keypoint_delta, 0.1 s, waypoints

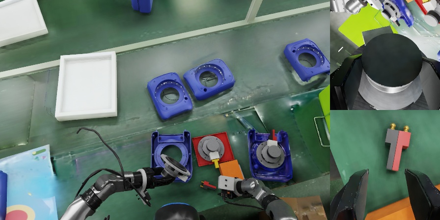R 220 1110 156, -59 81 5, 14 4 99, 35. L 7 908 175, 88 42 20, -45 63 63, 52. Camera 1167, 0 91 42, 100 0 0

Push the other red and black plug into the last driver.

R513524484472478546488475533 L504508510519480460483523526
